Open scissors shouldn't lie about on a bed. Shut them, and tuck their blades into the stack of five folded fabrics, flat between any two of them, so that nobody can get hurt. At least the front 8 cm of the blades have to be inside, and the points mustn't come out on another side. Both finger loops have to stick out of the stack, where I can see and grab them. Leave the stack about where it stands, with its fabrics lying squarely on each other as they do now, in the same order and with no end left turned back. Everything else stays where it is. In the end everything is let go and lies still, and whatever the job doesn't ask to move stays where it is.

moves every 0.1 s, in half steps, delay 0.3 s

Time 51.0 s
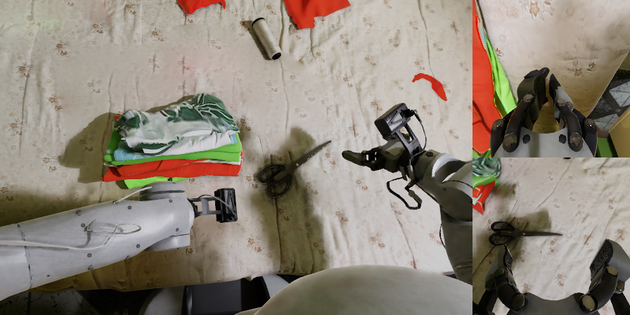C571 R600674316455564562580499559121e639643202 L505704272517598512509511401000e430605238

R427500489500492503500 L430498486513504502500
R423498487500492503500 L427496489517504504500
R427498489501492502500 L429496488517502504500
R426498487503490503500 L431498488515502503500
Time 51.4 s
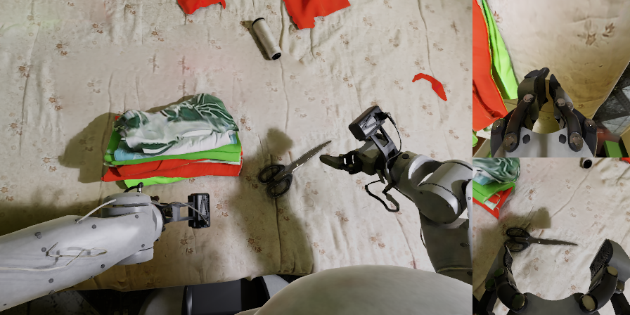C571 R586674313451563560577499564121e635645203 L492703273516596521506520402000e423597229

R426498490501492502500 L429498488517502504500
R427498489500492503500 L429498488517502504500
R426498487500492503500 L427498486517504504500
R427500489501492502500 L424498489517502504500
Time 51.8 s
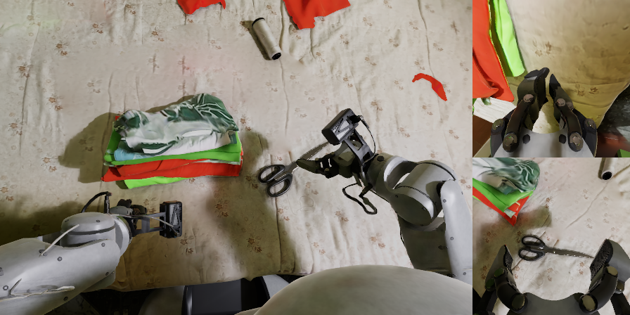C571 R572674311447562558573499569121e630647204 L477701273515593535503535406000e419589220

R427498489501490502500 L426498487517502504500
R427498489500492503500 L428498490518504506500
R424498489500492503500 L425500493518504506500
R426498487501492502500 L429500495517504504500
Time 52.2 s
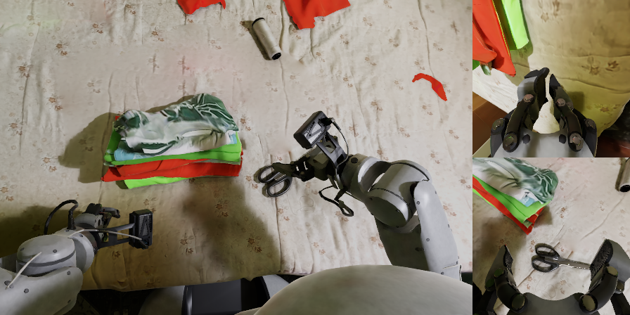C571 R557674309443561555569499573121e625649206 L464699273514587548500549413000e417582212

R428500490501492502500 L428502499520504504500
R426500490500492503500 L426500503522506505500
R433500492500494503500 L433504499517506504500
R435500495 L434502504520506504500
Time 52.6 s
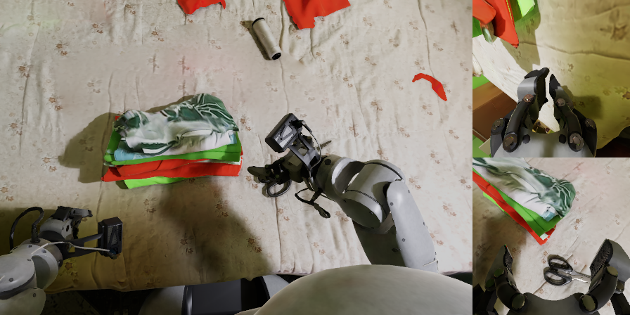C571 R543674307440560552565499576121e619650209 L450697275514578561496562422000e417578209

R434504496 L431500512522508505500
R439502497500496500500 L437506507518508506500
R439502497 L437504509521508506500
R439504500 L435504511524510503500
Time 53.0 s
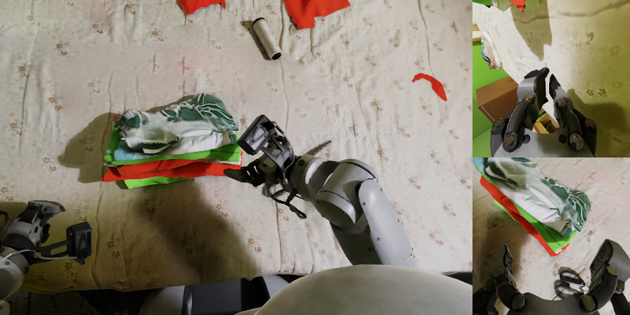C571 R531675306438560550562499578121e613651212 L436696278516566573491575435000e417579209

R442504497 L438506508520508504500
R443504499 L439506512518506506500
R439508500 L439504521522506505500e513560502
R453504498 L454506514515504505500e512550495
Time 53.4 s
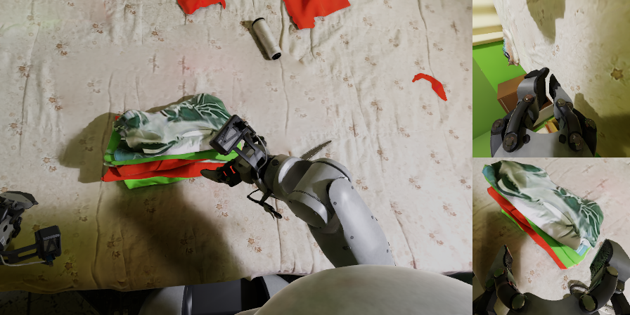C571 R519676305437560549561499579121e606651215 L424695282520552583485585450000e418585212

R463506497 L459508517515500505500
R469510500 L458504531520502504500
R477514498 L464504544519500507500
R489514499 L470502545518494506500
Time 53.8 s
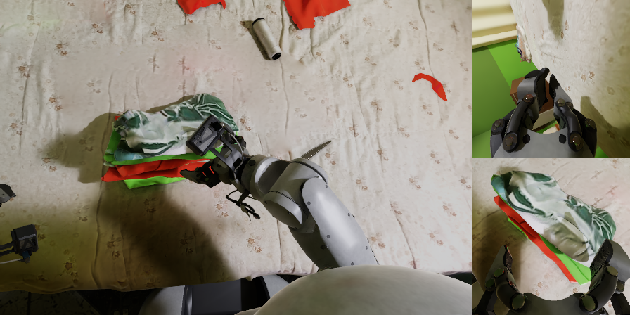C571 R510678305437560549561499579121e600651218 L413695287522540589481591464000e420595213

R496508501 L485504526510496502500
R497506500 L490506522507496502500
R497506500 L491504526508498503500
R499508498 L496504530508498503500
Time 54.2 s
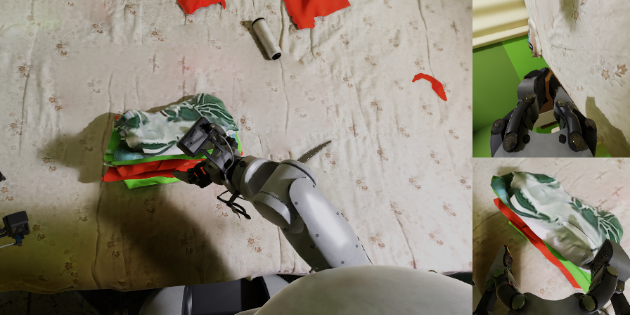C571 R506680305437560549561499579121e598650218 L408695296520529594477594476000e424606214

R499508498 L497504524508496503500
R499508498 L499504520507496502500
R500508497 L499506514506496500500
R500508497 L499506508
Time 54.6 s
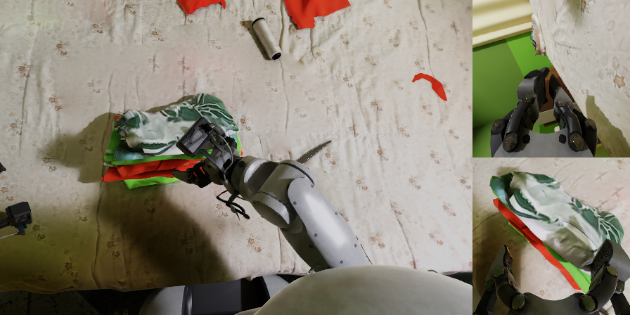C571 R506681305437559550561499579121e598650219 L406695301518524595476595481000e428613215

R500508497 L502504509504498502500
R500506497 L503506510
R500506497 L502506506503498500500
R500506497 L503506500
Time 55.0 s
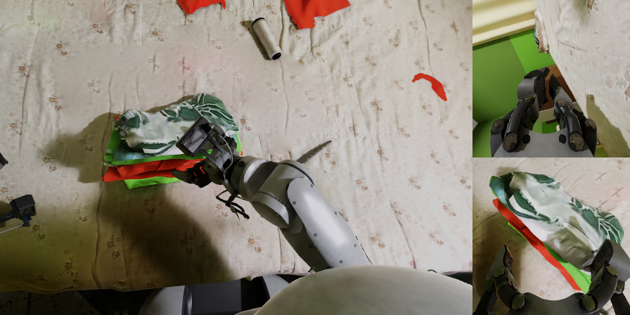C571 R506681305436559550561499579121e598650219 L407696305517520597475596485000e431617217

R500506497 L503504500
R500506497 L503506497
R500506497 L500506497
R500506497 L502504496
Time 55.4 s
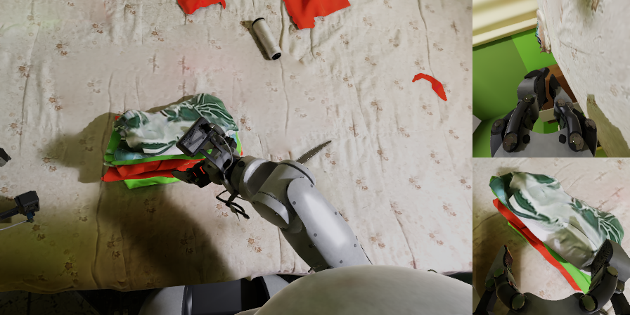C571 R506681306436559550561499579121e598650219 L407696307516518597474596487000e433619217

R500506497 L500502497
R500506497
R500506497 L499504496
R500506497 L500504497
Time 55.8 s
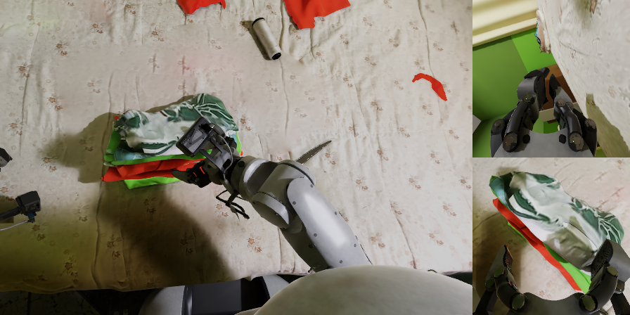C571 R506681305436559550561499579121e598650219 L408696307516518597475596487000e433620217

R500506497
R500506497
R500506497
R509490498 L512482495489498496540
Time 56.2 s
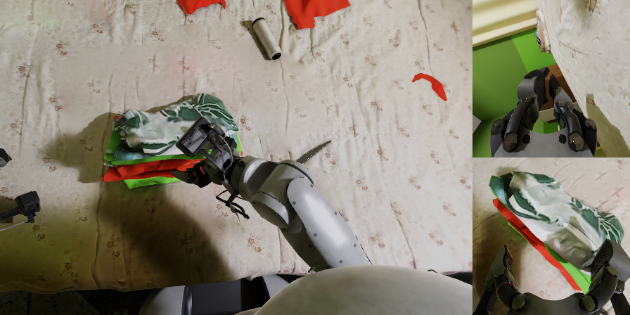C571 R506681305436559550561499579121e598650219 L407697306516518597474596486000e432618217

R519472497 L522462492477494491540
R540464500 L531444484470496489540
R555464503 L539442485467498486540e450372469
R569478504 L536448487471498488540e469392479
R574488503 L529448494477496491540
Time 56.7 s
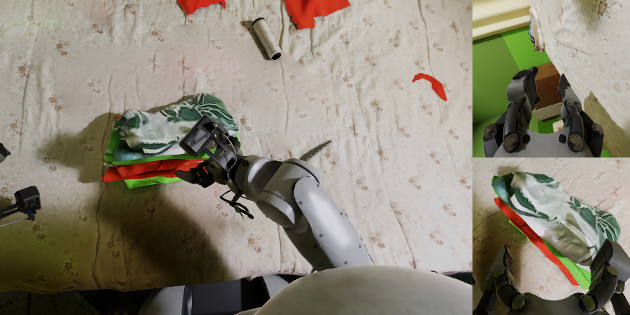C571 R508678305437560549561499579121e600650218 L409692305512529595479594474036e425606213

R572494501 L526460493477496491533
R572496501 L529464494479498491520
R574496503500502500500 L533468493479496491508
R578498504 L534468494479496491500
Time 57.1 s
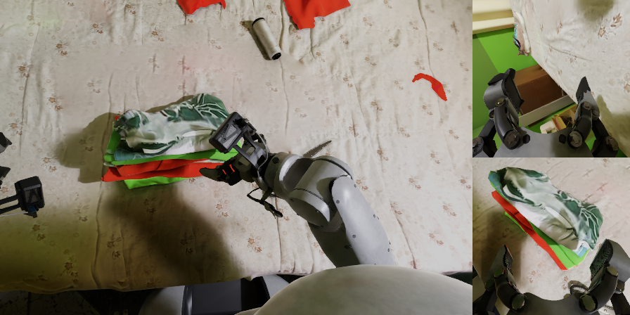C571 R521673305436560549561499579121e607651215 L416683302513548587488588453092e418584209

R549498502 L523474499490498495500
R551500507500506497500 L526482499489498496500
R563498506 L538488489481496493500
R576500509499506498500 L547480491481496490500
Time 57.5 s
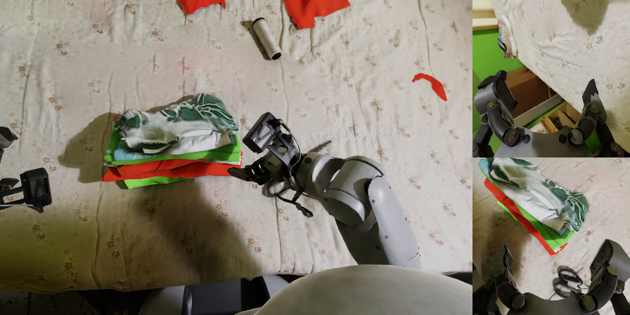C571 R535672306437559549561500579121e615651212 L422678300514560579495580440106e417572209

R551502507 L529484496488498495500
R549502508500506497500 L531488497489498496500
R563502509500508500500 L541492489484496493500
R577502513499508498500 L553488488481498490500
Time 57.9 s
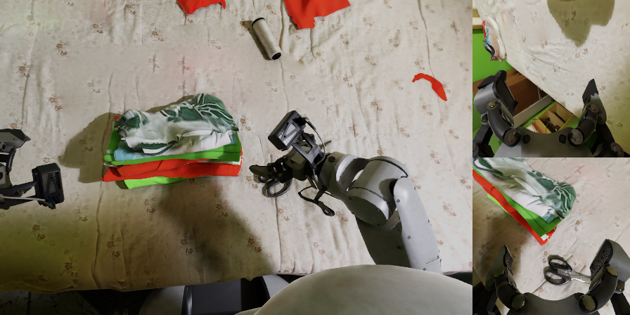C571 R546672307439560551564500577121e621650210 L429676297515569571500571430106e418567209

R550502509 L531488497488498495500
R550500509500506497500 L531488497488498495500
R562500510500508500500 L541492489482496492500
R576502514499510498500 L552488490482496492500
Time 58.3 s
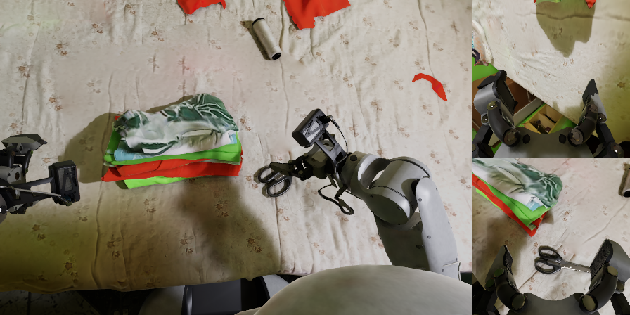C571 R558672309441561554567500574121e625649207 L437676294517577561505561421106e418564208

R550502509500506497500 L531490497489498496500
R549502508500506497500 L533488495488498495500
R562500510499506498500 L541492489482496492500
R576500514499508498500 L553488491481496490500
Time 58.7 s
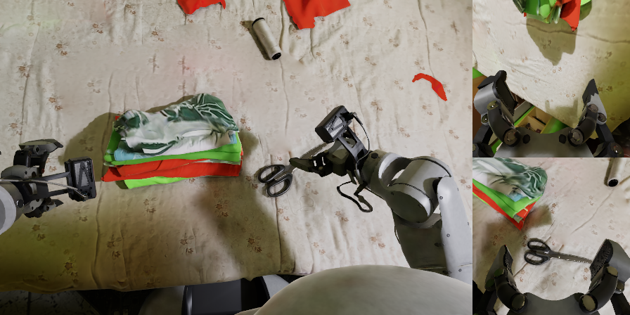C571 R569672312445561556571500570121e630648206 L445675290519584551510550414106e418563208

R552502508500506497500 L534490497489498494500
R552504508499506498500 L536490498490498495500
R562502510499508498500 L545494488484496493500
R578504514500510497500 L557490490481496490500
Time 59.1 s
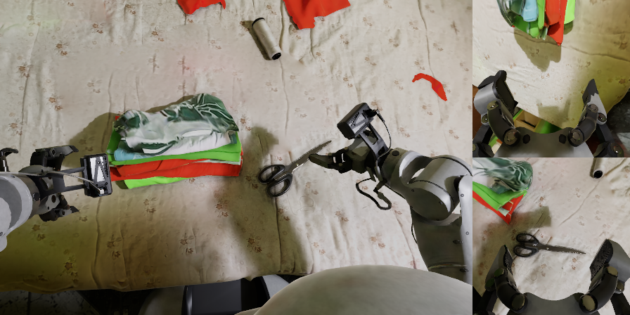C571 R581672314448562558574500567121e634646205 L452674287522589540515538409106e418564208

R549502508 L536490498489498494500
R552502508499506498500 L539490503493498495500
R562502510499508498500 L550494494489496496500
R577504513497510497500 L567492492488496492500
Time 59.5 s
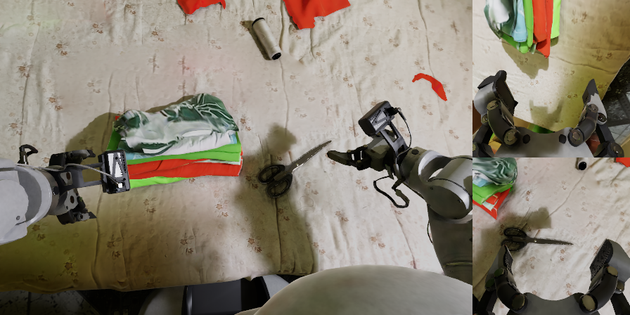C571 R592673316451563561577499563121e637645204 L461673284525592529519525405106e417568209

R549502508499506498500 L544492499493498495500
R550502509499506498500 L547494502497498497500
R563502512500508500500 L561496500495496497500
R578502514500510497500 L578496499495498494500
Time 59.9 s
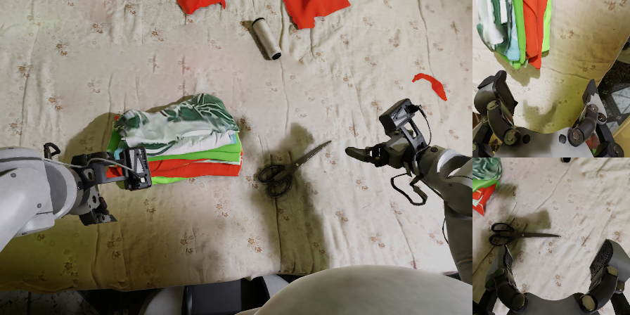C571 R604673318455563562581500559121e640643204 L470673282527594522523516404106e417575210

R549502508 L551494504
R539500506499504498500 L552494503497498497500e511556506
R543500508500504500500 L562498502496496498500e516576513
R554500511499506498500 L582498498498496494500
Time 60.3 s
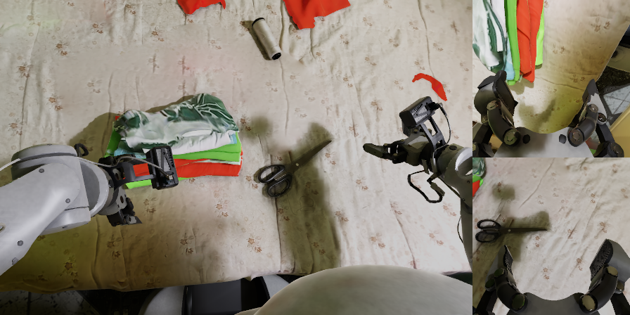C571 R616673320458564564584499555121e643642204 L482673281528594519525511404106e418585213

R536498508 L554496498
R524498506 L555496500497498497500
R518500503500502500500 L564498501496496498500
R520498504 L580498498496496495500
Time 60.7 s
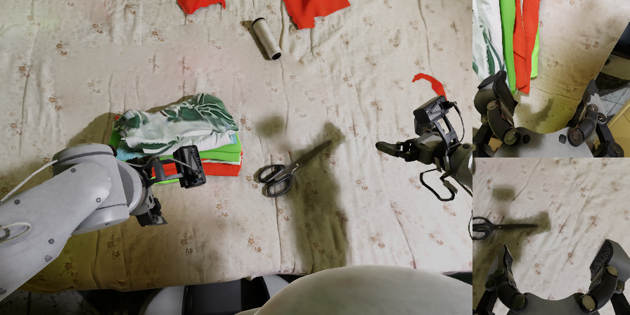C571 R624673321460565565585499552121e645641205 L493673281528594517528509404106e421598215

R514498504 L555496500
R507498502 L554498501497498497500
L564500503
L578500502497496497500
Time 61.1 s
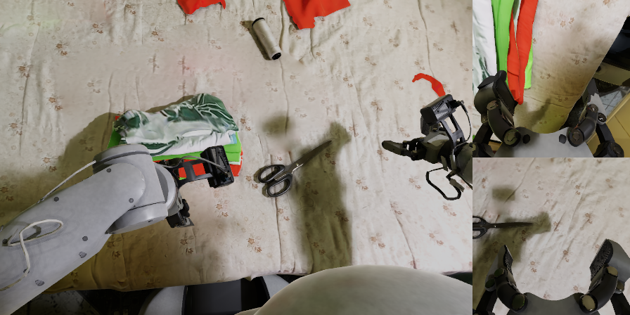C571 R628674322461565565586500551121e646640206 L505673280529595515531505405106e427610220

L551498501
L549502505499498498500e525512542
L559508510497494500500e534516555
L573506511499496498500
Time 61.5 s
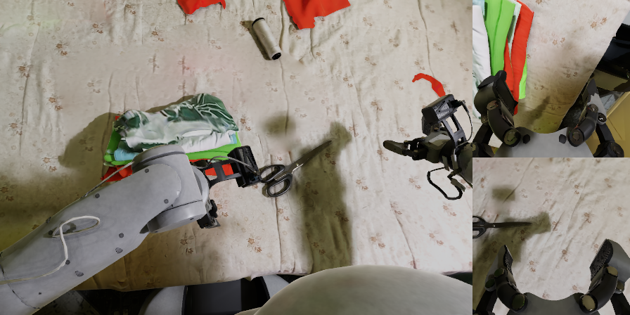C571 R628674322461565565586500551121e646640206 L518673279530595513534503406106e435619226

L548504509
L546506511500496500500
L555512518500492503500e540508550
L572514517500494500500e546504560
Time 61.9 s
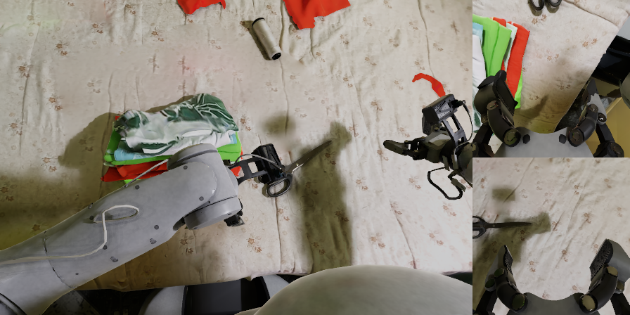C571 R628673322461565565586499551121e646640206 L529675280530595513537501407106e442623234

L544508515
L544510515502496499500
L555516521502492499500
L568518521500492500500e555502548
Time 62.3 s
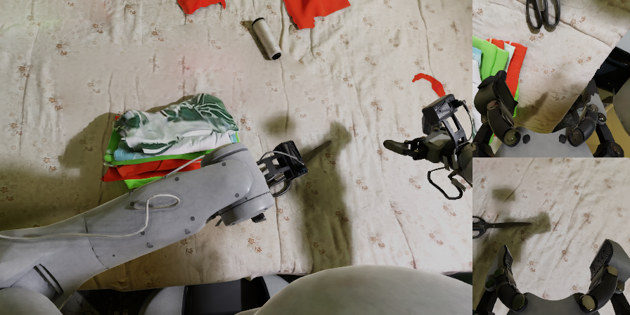C571 R628673322461565565586499551121e646640206 L540677283529595513541500409106e450626242

L541510514e527486543
L534518521503498500500
L543532529503494500500
L544532523500492500500
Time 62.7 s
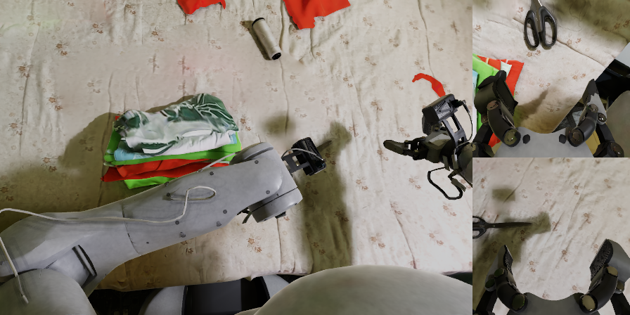C571 R628673322461565565586499551121e646640206 L551681286529595515546500411106e459628248

L533538527500492500500e536496524
L526544530500494500500e530494522
L518540530501496502500
L511524519
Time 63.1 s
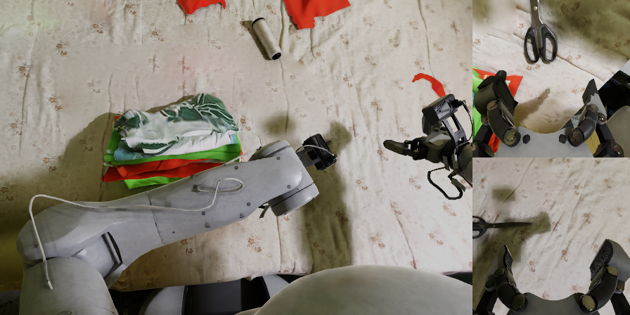C571 R628673322461565565586499551121e646640206 L559687290528595516549500413106e467629252

L507520515501496502500
L507522515
L507522515
L505518512500498500500
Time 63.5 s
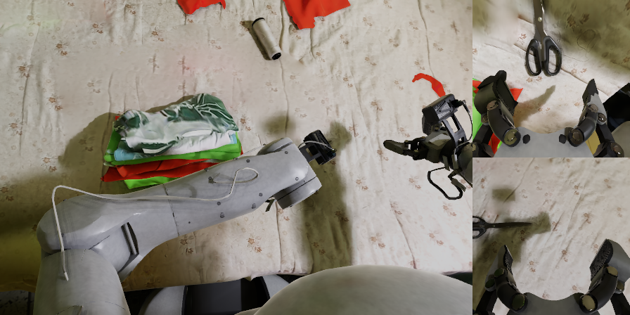C571 R628673322461565565586499551121e646640206 L563693294527595517552501415106e471629255

L503514510
L504512507
L502512506500498500500
L504512507e505494509
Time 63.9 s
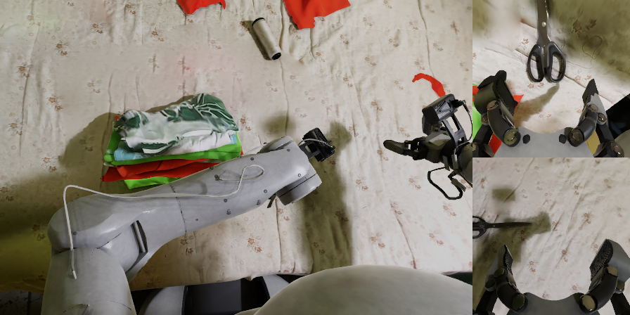C571 R628673322461565565586499551121e646640206 L564697297527595518553501415106e474629255

L504512507e507494508
L501506510
L501502507
L500500506
